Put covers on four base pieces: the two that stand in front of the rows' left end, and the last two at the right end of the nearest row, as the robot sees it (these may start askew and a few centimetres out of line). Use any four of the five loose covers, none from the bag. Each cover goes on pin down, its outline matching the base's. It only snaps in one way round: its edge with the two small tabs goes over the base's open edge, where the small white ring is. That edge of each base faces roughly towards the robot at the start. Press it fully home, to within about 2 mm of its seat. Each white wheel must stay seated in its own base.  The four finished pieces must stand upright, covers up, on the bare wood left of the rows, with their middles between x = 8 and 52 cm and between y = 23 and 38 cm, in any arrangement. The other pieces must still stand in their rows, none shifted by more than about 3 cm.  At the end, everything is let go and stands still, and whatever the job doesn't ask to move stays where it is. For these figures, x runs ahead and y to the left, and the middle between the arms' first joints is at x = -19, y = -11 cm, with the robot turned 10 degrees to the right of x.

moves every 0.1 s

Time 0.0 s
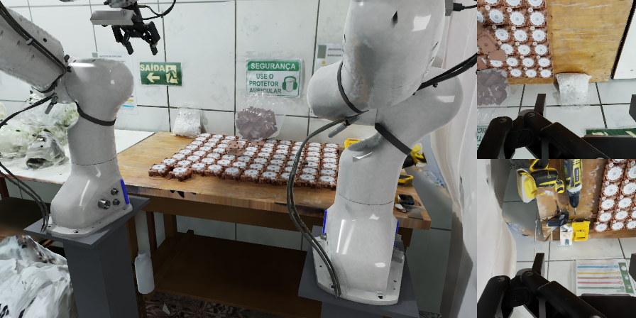C520 R605514482516586548405500532089e543473344 L422519542514589544405499532088e388472396

R492505506499499500460
R485509512498498500460
R471517522496496500460
R461523530495496501460
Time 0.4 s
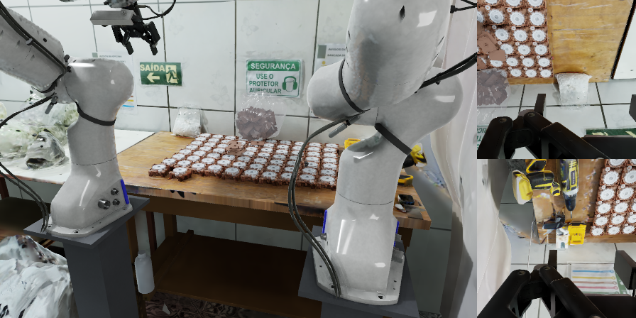C520 R602516484515588546405501530064e544472345 L422519542514589544405499532088e388472396

R450530541494495501460
R443536548493494501466
R438540553492493501476
R436541555492492502487
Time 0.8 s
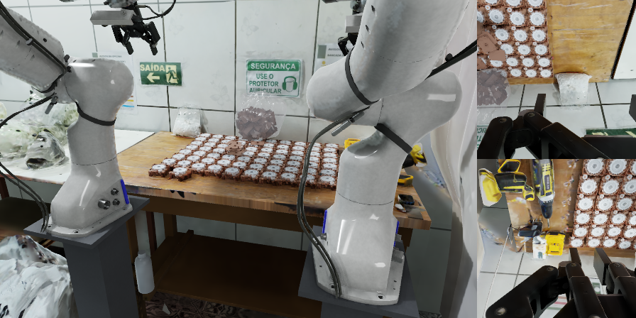C520 R584527496512591540402504521021e550462354 L422519542514589544405499532088e388472396

R435540557491492502500
R435539559491493502500
R434539561491493502500
R433539562491493503500
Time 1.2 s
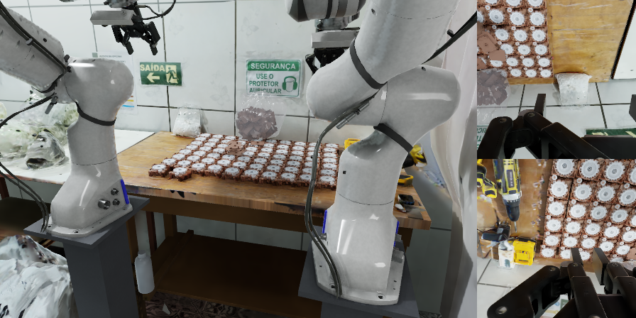C520 R565539510509594532401505512020e554452374 L422519542514589544405499532088e388472396

R432540562491493503500
R432540562490493503500
R432541563490493503500
R432541563491492502500
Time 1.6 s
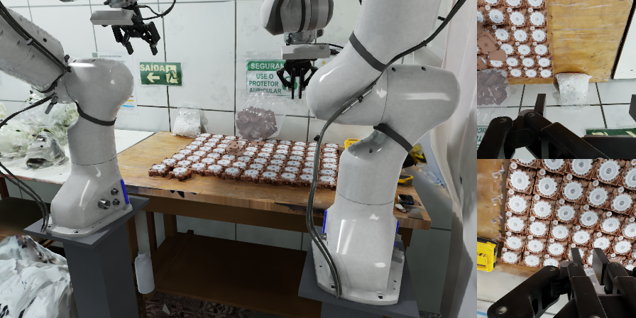C520 R545551525505597523400505502020e556447400 L422519542514589544405499532088e388472396

R432541564491492502500
R432542563491493502500
R432542563490493502500
R433542561489493501500
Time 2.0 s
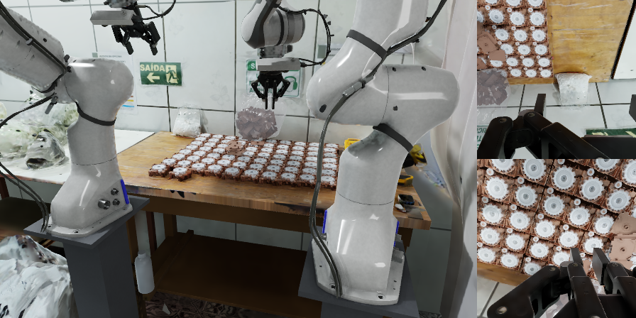C520 R527561539502599517400503493020e558449424 L422519542514589544405499532088e388472396

R433541561489493501500
R433541561489494500500
R436543558489494500500
R439544556489493500500
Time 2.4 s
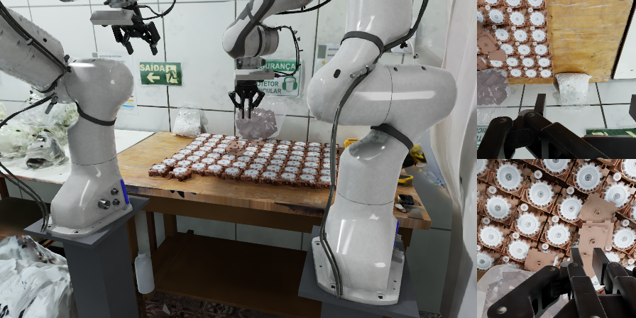C520 R505575555499600505402500482020e556464452 L422519542514589544405499532088e388472396

R456548542492496499500
R472551529495498499500
R489544515498500498500
R499533507
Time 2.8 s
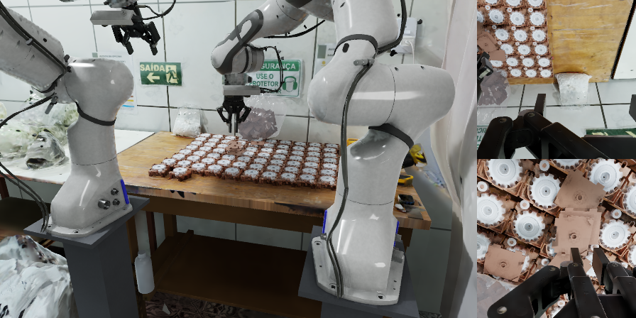C520 R495591561498600498402498479020e552479466 L422519542514589544405499532088e388472396

R502515506
R501503506502501498500
R501496506502501498500
R501495506502501498500
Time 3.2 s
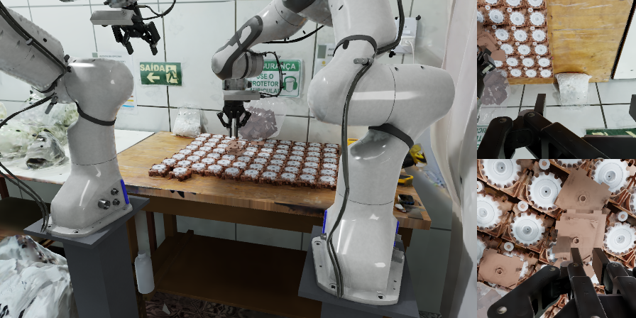C520 R495594562498600498402498479020e551481468 L422519542514589544405499532088e388472396

R501496505502501498500
R502497504502501498500
R502498503
R501499501
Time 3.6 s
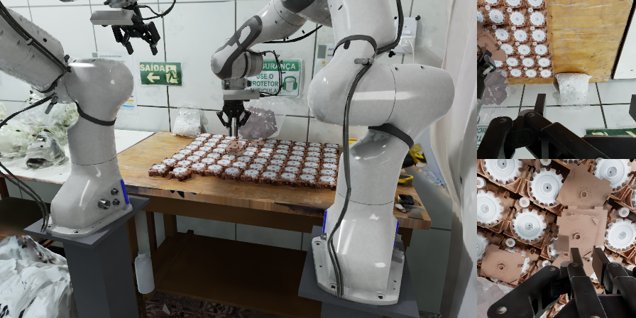C520 R495594563499600499402499479020e551482468 L422519542514589544405499532088e388472396

hold
hold
hold
hold
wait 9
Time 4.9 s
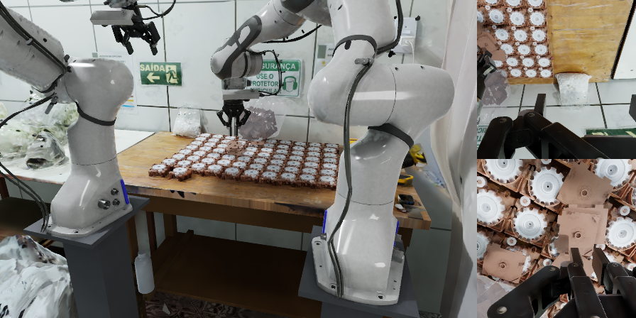C520 R495593563500600500402500480020e550481467 L422519542514589544405499532088e388472396

hold
R501504497
R502508496
R503513494499500501500
R504517493
R503519493
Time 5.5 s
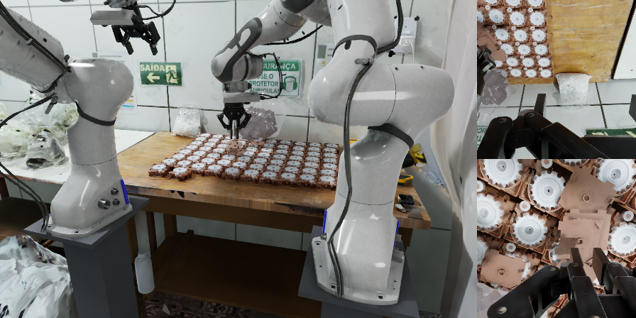C520 R496596562500600500402500479020e550481468 L422519542514589544405499532088e388472396

R502521494499500502500
R501521496
R500521498
R499519500
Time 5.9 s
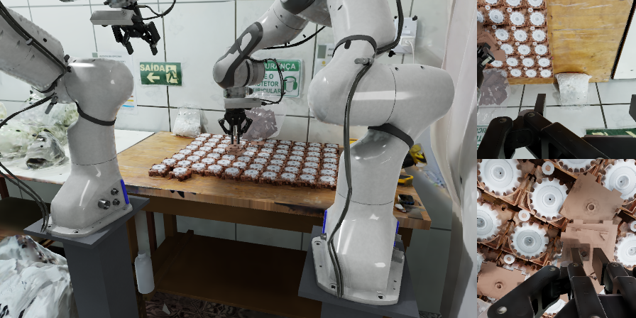C520 R497601560500600499402500479020e551482468 L422519542514589544405499532088e388472396

R498517501
R498513502
R498509502
R498507502
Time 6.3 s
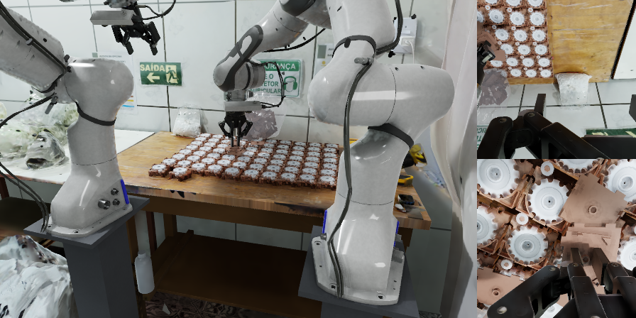C520 R497603560499600499402499480020e551483469 L422519542514589544405499532088e388472396

R498506502
R498506502499500501480
R498506502499500501480
R498506502499500501484
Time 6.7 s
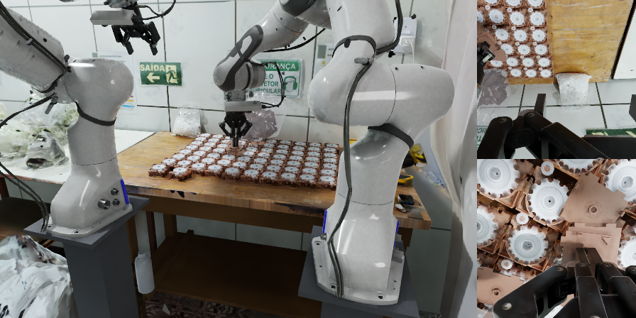C520 R497603560499600499402499480009e551483469 L422519542514589544405499532088e388472396

R498506502499500501492
R498506502499500501492
R498506502499500501492
R498506502
R498506502
R498506502
R498506502
R498506502
R498506502
R498496502
R498486502
R499470500 L505503501496500497500
R500453497 L509507501492500495500
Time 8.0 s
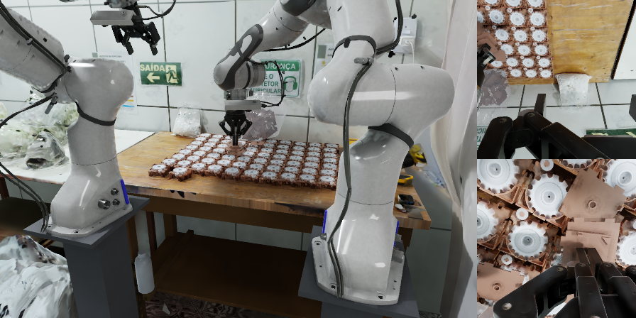C520 R497601561498600500402498480008e551483468 L422520542514589543405500532088e388471397

R501451491489509506492 L518511502486499490500
R503452485479518510492 L525513503481499486500
R503459483470527515492 L534516506474500482500
R502467484465532519492 L540519508469500479500
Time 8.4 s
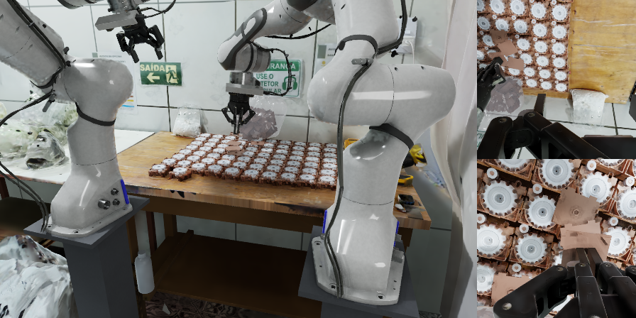C520 R498589558488598483401488500008e555481468 L428525541526592528406518529088e387464406

R498471485462534521492 L547523511463499475500
R494474486461535523492 L551526514459499473500
R492473487461536523492 L554528516457499472500
R491470487461536524492 L554529519456500471500
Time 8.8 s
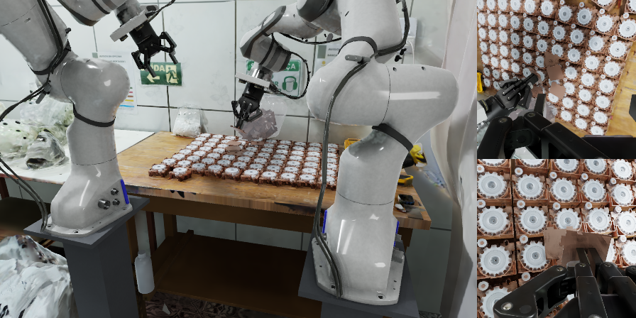C520 R500584554462584462411477538008e562487472 L441533541550587497414549515088e385453427

R491466487461536524492 L554530521456501471500
R492463486461536524492 L553530523457501471500
R493461485461535523492 L552532525458501472500
R494460481461535523492 L551534527459501472500
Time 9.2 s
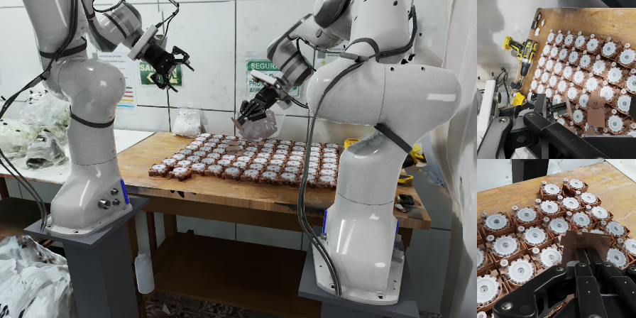C520 R499579552429556458440481577008e573492474 L457540542575556464436575483088e398447461

R495460479461535523492 L550535527460501472500
R497460478461535523492 L548537526461501472500
R499461479462536521492 L545535521464501473500
R500461478462536519492 L542530516466501474500
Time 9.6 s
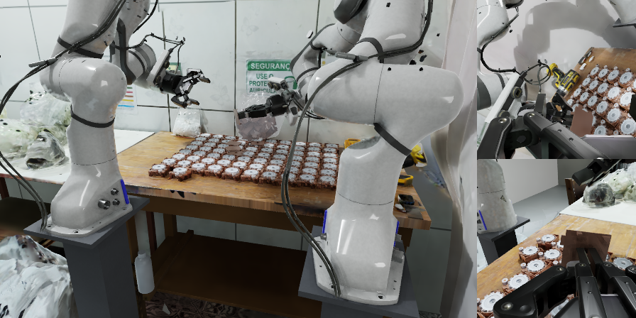C520 R499570549404515477479510597008e586489470 L474551546586508450461574445088e423461497

R501462477462535518492 L546519505478502481500
R502463476463535517492 L550509495488502488500
R503467478467531514492 L549496488496502494500
R504471479470528512492 L546486484500501496500
